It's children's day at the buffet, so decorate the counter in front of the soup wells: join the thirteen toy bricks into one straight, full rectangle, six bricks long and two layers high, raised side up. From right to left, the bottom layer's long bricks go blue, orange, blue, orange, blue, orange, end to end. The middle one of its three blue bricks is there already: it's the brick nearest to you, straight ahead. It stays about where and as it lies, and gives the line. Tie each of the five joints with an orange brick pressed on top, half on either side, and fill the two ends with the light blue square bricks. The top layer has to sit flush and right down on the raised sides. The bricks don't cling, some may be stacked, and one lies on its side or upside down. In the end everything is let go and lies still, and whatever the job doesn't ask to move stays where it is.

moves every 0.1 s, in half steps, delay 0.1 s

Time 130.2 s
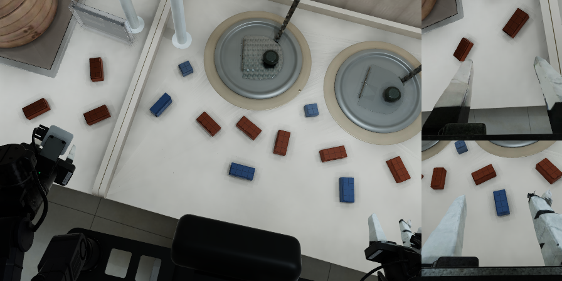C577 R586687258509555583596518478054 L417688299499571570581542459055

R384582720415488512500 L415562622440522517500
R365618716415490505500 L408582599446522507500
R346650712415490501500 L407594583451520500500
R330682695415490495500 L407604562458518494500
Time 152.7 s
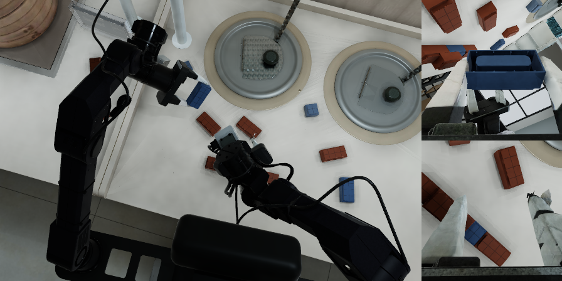C577 R516714300496574567587470539053 L494714329581556482553444563063

R430490547546554554500 L533484501502510469490
R431496549544550556500 L520488500502506481490
R441500551538544555500 L510494500502502491490
R447504550534538554500 L504496499
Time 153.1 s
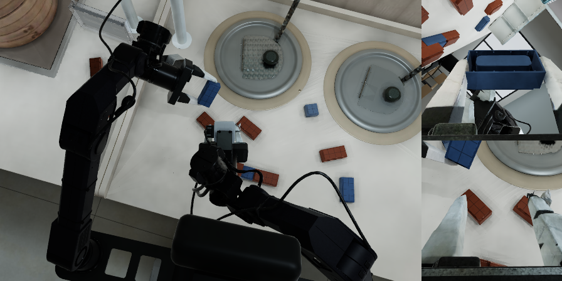C577 R505708311503547588600504495053 L499711330589539478544433560063

R463508547525530544500
R470512543519524535500 L502496498
R484512532512514518500 L502496500
R495512524506504507500
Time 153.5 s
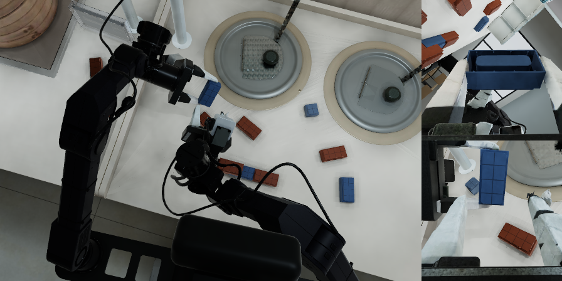C577 R498706319509532594591536479053 L499711330590539478544433560063

R502510512
R506506507
R503504504
R503504504
